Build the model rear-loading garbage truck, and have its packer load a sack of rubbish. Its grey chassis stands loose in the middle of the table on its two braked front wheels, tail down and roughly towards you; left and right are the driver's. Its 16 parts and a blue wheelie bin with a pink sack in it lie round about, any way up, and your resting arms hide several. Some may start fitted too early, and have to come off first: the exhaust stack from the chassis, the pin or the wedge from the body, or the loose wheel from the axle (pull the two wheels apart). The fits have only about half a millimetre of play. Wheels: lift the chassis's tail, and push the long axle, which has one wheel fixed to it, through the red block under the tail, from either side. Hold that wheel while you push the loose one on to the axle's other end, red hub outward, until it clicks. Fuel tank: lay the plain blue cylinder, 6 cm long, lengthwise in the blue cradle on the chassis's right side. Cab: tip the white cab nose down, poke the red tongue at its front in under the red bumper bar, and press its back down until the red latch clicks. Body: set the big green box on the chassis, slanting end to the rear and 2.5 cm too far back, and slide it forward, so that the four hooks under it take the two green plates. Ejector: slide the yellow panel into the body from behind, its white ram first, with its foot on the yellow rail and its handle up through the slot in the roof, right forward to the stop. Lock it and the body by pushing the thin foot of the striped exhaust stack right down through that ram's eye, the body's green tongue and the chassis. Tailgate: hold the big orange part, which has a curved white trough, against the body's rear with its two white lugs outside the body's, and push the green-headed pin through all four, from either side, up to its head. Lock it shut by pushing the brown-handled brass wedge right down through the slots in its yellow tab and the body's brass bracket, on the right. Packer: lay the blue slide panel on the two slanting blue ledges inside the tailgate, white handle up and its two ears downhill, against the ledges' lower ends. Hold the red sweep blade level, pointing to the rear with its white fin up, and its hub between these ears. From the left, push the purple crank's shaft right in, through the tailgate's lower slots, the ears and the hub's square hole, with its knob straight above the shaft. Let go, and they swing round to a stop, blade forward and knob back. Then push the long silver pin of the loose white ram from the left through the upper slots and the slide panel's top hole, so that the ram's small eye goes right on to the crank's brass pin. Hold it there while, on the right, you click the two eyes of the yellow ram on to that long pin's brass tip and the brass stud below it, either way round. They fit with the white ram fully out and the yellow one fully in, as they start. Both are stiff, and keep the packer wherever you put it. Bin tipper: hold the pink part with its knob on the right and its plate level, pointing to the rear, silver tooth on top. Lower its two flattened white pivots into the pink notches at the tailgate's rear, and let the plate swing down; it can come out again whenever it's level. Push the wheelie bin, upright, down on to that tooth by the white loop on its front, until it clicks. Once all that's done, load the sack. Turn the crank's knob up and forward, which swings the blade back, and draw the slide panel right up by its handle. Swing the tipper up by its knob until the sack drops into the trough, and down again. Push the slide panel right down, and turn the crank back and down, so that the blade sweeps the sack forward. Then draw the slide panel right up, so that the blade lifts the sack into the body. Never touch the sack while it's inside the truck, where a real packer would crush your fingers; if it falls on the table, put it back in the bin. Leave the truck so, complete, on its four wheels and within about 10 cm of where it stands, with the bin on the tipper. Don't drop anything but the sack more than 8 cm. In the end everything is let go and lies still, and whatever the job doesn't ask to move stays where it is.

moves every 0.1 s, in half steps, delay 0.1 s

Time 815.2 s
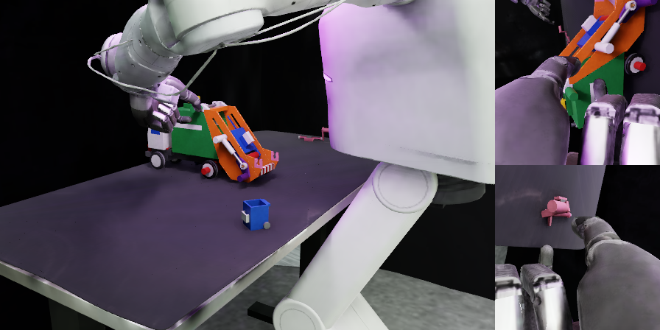C516 R581570641417550476477430433034e646480577 L467543498577544546438567540026e487491393

R491508500
R491508500499502498500
R493506499
R493504499
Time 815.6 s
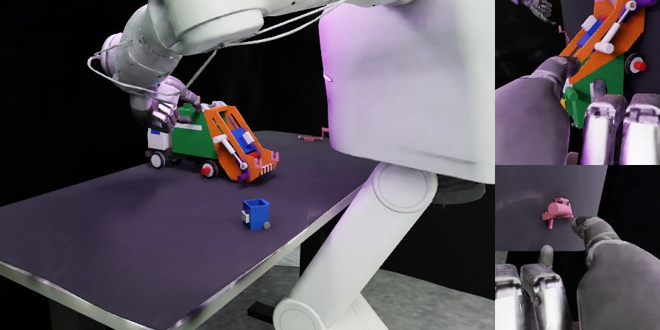C516 R579571641417551477476430433034e646482577 L467543498577544546438567540026e487491393

R493504499
R495506498
R496506500
R494504501
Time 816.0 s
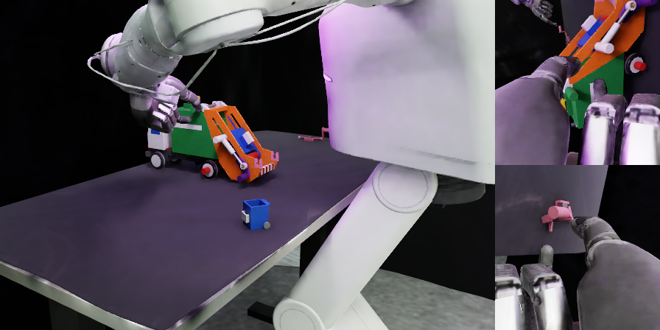C516 R578572641417551477476430433034e646483577 L467543498577544546438567540026e487491393

R493504499
R495504498
R496504500
R496506500
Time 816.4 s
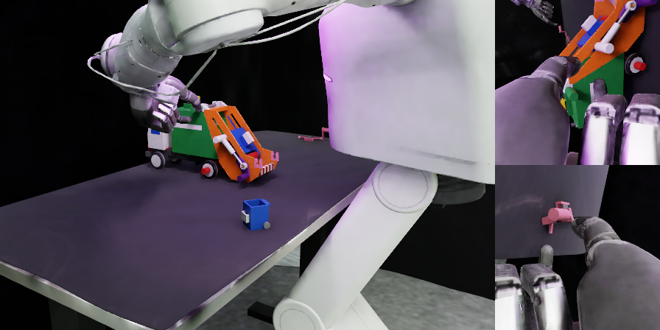C516 R577573641417551477476430433034e646485577 L467543498577544546438567540026e487491393

R495506498
R493504499
R496502500
hold
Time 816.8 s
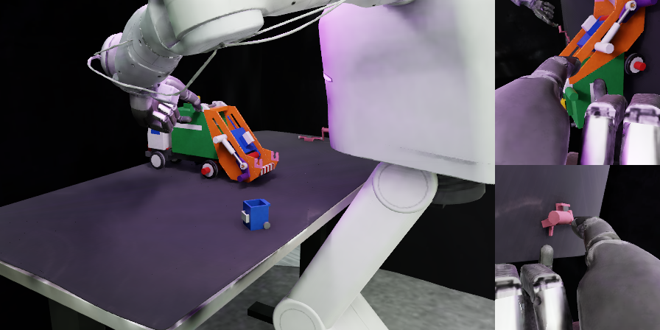C516 R575574640417551477476430433034e646486577 L467543498577544546438567540026e487491393

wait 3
R498502501
R496504500
R493504499500502500500
R493502499
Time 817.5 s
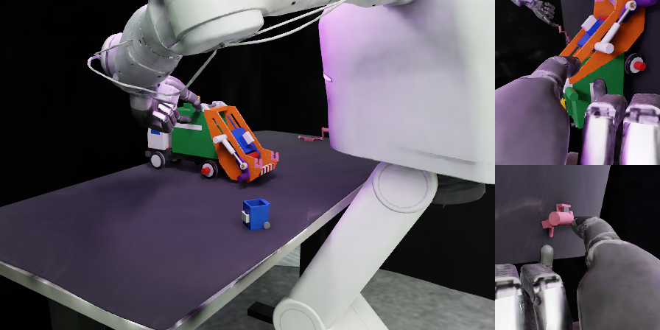C516 R575574640417551478475430433034e645487577 L467543498577544546438567540026e487491393

R495502498
R495502498
R493504499
R493504499
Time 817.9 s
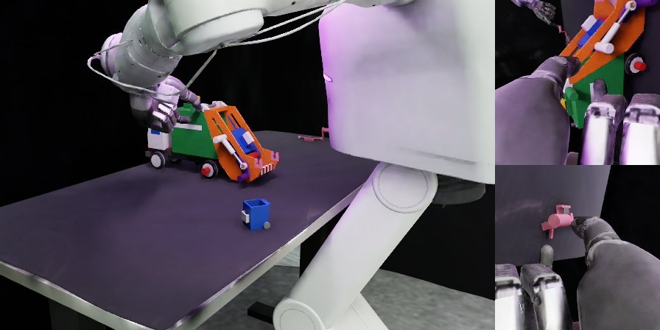C516 R573575640417551478475430433034e645487577 L467543498577544546438567540026e487491393

R493504499
R494502501
R494502501
R495504498501502502500
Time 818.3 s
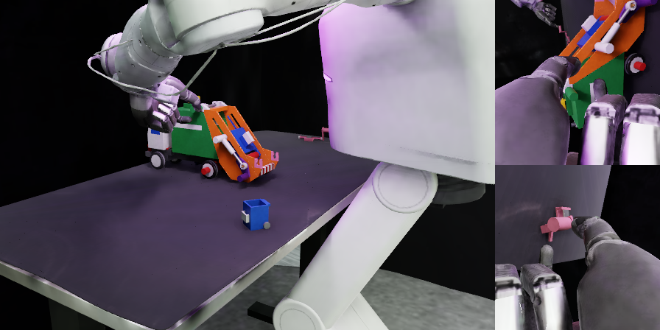C516 R572575640417551478475430433034e645489576 L467543498577544546438567540026e487491393

R495504498
R493504499
R493504499
R495504498
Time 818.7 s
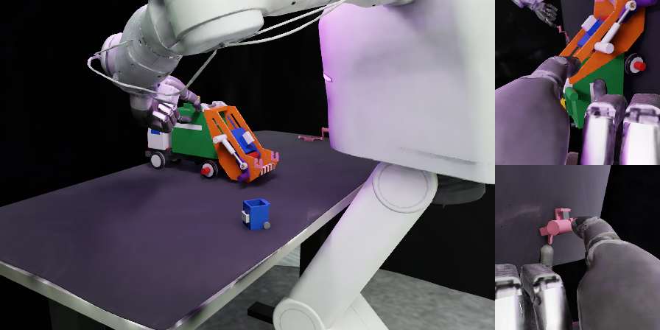C516 R571576640416550479475430433034e645490576 L467543498577544546438567540026e487491393

R495504498
R493504499
R493504499
R496502500
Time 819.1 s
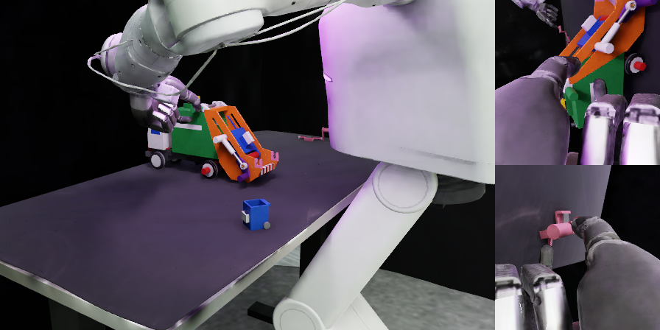C516 R570577639416550479475430433034e644491576 L467543498577544546438567540026e487491393

R496502500
R495504498
R495504498
R495504498
